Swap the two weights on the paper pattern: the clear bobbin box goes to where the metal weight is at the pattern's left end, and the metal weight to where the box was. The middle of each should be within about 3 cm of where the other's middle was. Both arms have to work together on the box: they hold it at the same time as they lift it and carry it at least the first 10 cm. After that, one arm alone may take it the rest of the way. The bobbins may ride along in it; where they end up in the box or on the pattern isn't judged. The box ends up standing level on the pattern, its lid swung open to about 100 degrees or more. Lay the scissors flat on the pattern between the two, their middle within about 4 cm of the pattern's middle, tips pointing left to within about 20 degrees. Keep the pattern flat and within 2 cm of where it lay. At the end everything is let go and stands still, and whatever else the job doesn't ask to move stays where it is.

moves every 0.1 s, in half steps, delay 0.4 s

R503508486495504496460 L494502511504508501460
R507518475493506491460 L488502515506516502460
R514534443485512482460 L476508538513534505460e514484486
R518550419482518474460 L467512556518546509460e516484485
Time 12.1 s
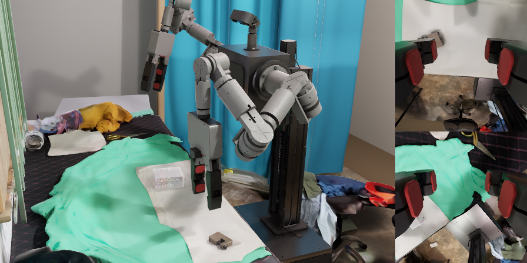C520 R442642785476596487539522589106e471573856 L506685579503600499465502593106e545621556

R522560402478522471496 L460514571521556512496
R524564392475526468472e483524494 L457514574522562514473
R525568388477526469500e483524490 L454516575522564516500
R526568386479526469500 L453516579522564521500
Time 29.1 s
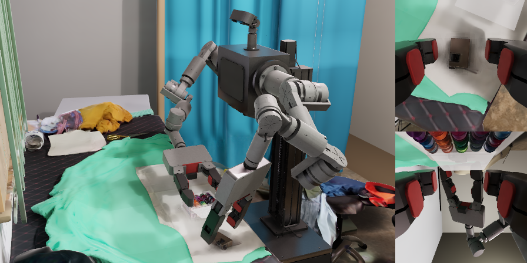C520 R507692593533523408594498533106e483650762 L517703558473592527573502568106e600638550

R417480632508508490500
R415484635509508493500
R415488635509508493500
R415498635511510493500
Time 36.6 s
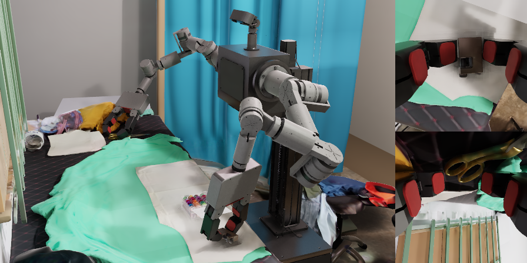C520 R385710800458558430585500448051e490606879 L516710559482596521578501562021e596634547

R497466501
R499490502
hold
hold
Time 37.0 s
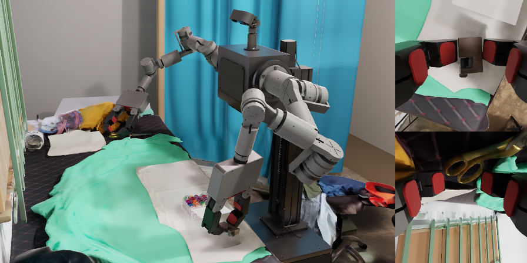C520 R386705801458559431585499448051e492605880 L517703557482596521579501562021e595631546

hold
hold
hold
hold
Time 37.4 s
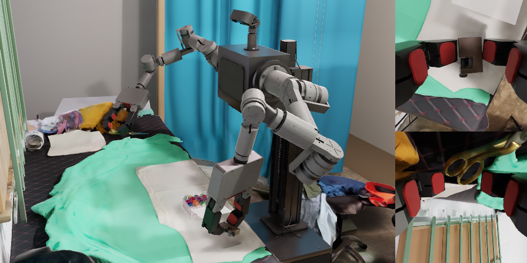C520 R386704802458559431585500447051e493603881 L517703557482596521578501562021e595630545

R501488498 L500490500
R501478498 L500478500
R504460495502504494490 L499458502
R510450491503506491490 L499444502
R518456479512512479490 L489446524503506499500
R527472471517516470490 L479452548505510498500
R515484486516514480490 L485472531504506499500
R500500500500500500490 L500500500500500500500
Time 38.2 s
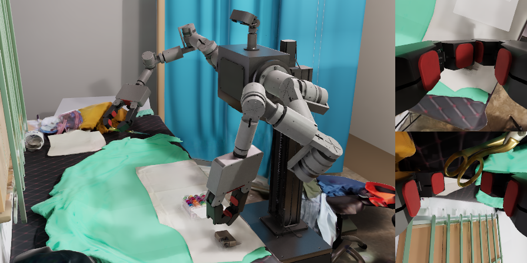C520 R387698800459560432584497446050e495601881 L516697558482596522578501562001e593627544

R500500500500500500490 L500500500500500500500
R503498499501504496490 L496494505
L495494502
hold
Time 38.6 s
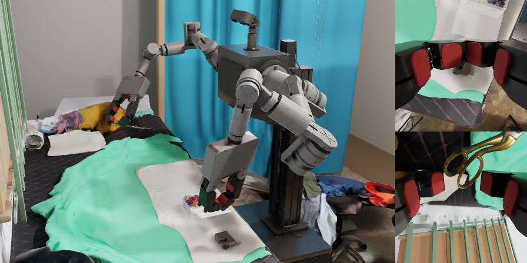C520 R390691795463569438580490441050e497599882 L514690564484596525580498559000e589621543

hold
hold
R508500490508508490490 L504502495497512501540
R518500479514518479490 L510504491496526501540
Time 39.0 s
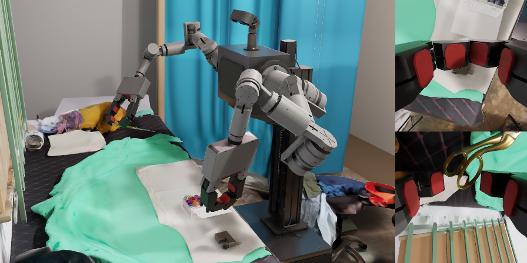C520 R392692794464571439579489439050e496599882 L514689564484596525581499559000e589621543

R532502465524530468490 L517506481491548501540
R542506453531540460490 L520506473489564502540
R548506449534552463490 L523506472491570501540
R551500440536558470490e337556355 L523506472493572502534
R552498432534562482490e347534322 L523506472495574502529
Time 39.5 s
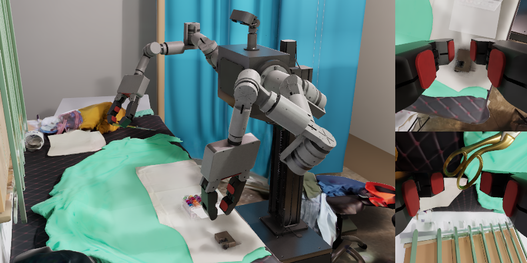C520 R395692792466579448570484431050e491602879 L516690562486596524588501547041e587620542

R553496430534562493490 L523506470496574501510
R554502432528560504490 L519512477498572499500
R559502430527560514490 L514518484500572500500
R558504432521558524490e478494295 L509528493503574499500
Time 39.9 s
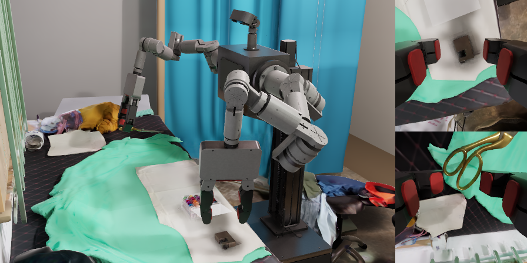C520 R406694780475594478535488407049e465613858 L521691557497597523600504496102e581619543

R556506433518554532490e507490301 L504534499504574499500e468496506
R548516443514550539490 L503536503507572498500e470498506
R544524448510546544490 L503536503509570499500
R533534461505536540490e558524372 L503526499506552500500
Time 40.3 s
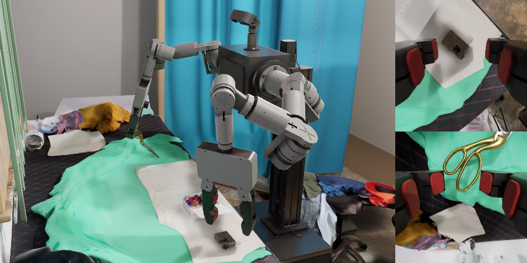C520 R418695765469595511489508401048e448617815 L525695553509597520583504444106e574618543

R527540465503528539490e560522396 L502518501504536499500
R516538478503518529490 L500508500503516499500
R512534485500512519490
R505526493500506511490
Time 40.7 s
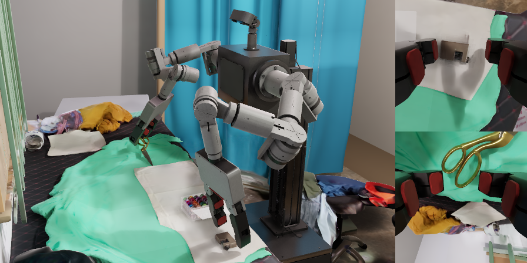C520 R428700755453581535451508413047e455621779 L526702553520596518544507411106e567618545

R501518496
R501510498 Le506488496
R500504500 Le506486496
hold
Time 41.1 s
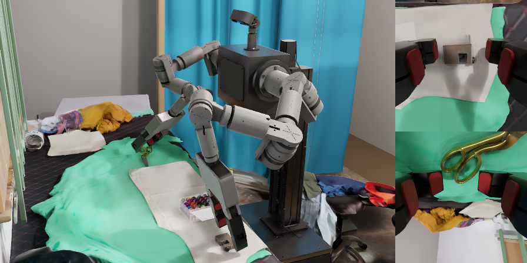C520 R432708751444571543438498421047e464626765 L526703553522596517534509406106e565618546

hold
hold
hold
R500494500500500500514
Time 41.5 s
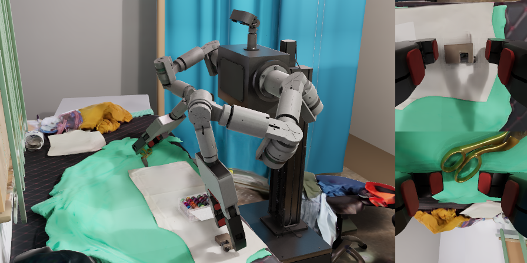C520 R432709751444571543438498422047e465627764 L525704554522596517534509406106e565617546

R500488500500500500505
R500486500500500500540
R499486502500500500540
R500484500500500500538
R502482501500500500527
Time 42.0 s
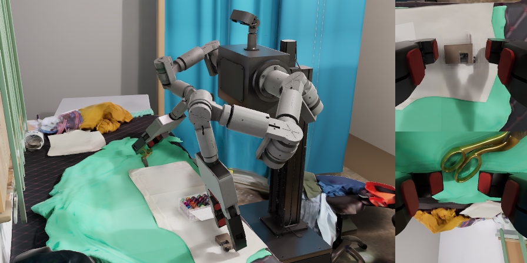C520 R431709751444571543438498421047e465627764 L526704554522596517534509406106e565617546

R502476501500500500510
R500470500
R506474489494504494500
R514484478488506485500
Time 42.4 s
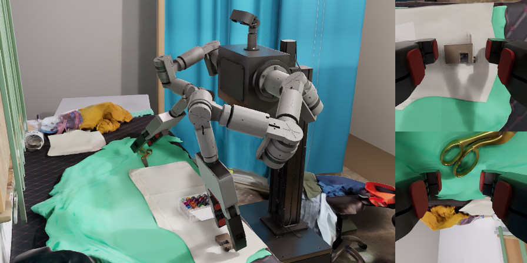C520 R431705751443570542439498421106e465625764 L525704554522596517534509406106e565617545

R530484451476510472500
R542480430465514462500
R549484416457516455500
R554490409452518451500e456462563
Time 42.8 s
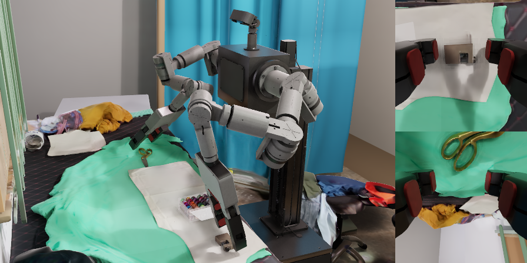C520 R433700749447575541437498423106e463621765 L526704554522596517534509406106e565617545

R554496407447518451500e454484581
R555502411447518453500
R552504413446518455500
R552504414443518456500
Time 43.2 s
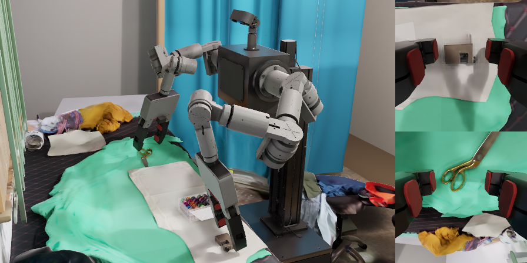C520 R442697734474594523429497430106e458617772 L526704554522596517534509406106e565617545

R550512418441516456500
R548518426443516458500
R539518431447514464500
R538526441451512465500
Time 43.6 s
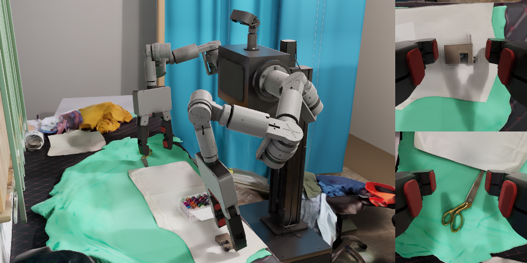C520 R455697712512597478418497442106e452625794 L526704554522596517534509406106e565617545

R525522460464510475500
R517516476478506484500
R508506488489502494500
R503500497
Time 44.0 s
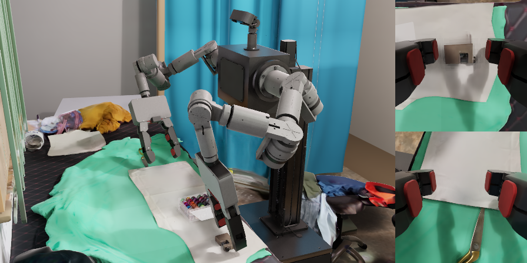C520 R463700699530578445413499450106e455643813 L526704554522596517534509406106e565617545

hold
hold
hold
R500502500
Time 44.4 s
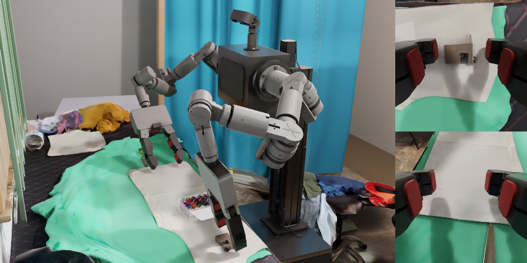C520 R466703694535566434412500453106e462652821 L526704554522596517534509406106e565617545

R500504500
R500504500
R500506500501502498500
R498506499
R500506500
R500504500
R500504500
R498506499
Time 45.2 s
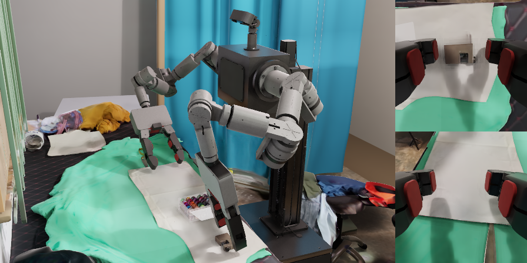C520 R466704694535566433411501454106e462653821 L526704554522596517534509406106e565617545

R498506499
R500506500502500501500
R501506498
R500506500
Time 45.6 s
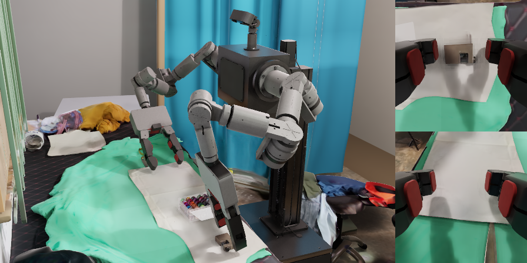C520 R465704694535566433411501454106e463653821 L526704554522596517534509406106e565617545

R500504500
R500504500
R500506500
R500506500
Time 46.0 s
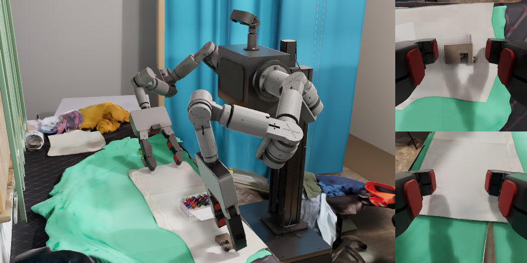C520 R464705694534566433411501455106e463653821 L526704554522596517534509406106e565617545

R500506500
R500506500
R500506500
R500506500
R500504500
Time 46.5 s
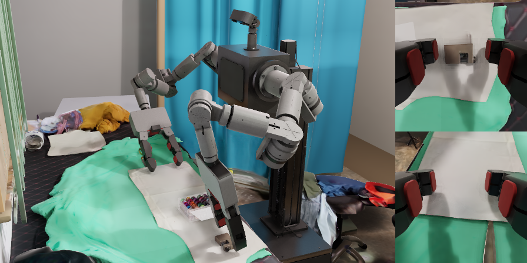C520 R464706694534566433411501455106e463653821 L526704554522596517534509406106e565617545

hold
R500504500
R500506500
R500506500
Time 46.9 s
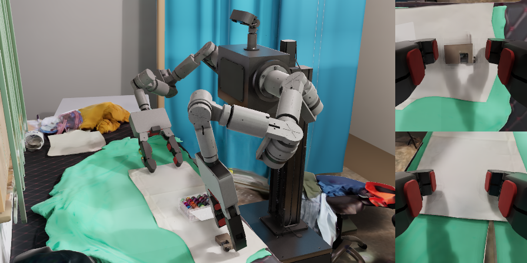C520 R464707694534566433411501455106e463654821 L526704554522596517534509406106e565617545

R500506500
R500506500
R500506500
R500500500
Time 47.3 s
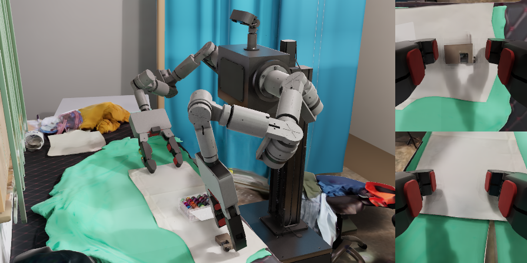C520 R464708694534566433411501455106e463654821 L526704554522596517534509406106e565617545

R500500500
hold
hold
hold
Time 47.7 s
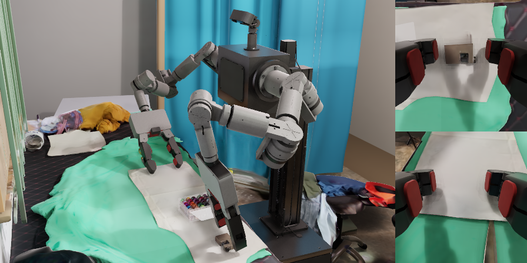C520 R464708693534566433411500455106e464654821 L526704554522596517534509406106e565617545

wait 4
R501500503
R503502503
R505502504
R506500502
R503500503
R503500503
R505500504500502500500
R505500504
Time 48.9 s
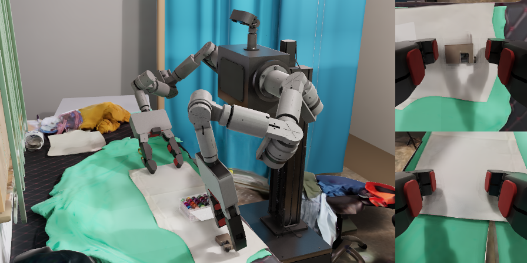C520 R465708693534566433411500455106e464654821 L526704554522596517534509406106e565617545

R503502503
R501500503
R503500503
R505502504
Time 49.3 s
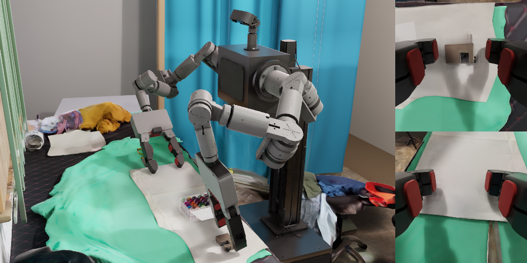C520 R466708694534566433411500455106e464655822 L526704554522596517534509406106e565617545

R505502504500502500500
R503500503
hold
hold
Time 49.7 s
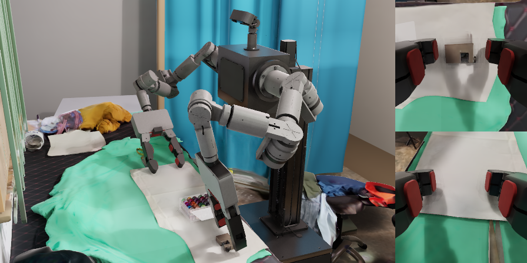C520 R466708694534566432410500456106e465655823 L526704554522596517534509406106e565617545

hold
hold
hold
hold
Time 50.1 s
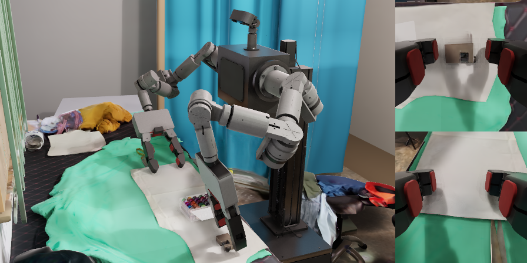C520 R467708695533566432410500456106e466655825 L526704554522596517534509406106e565617545

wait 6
R500498500499500504500
R502496501497500508500
R501498503498500506500
hold
R504500506
R507500509497502501500
R507502511
R507502509500502500500
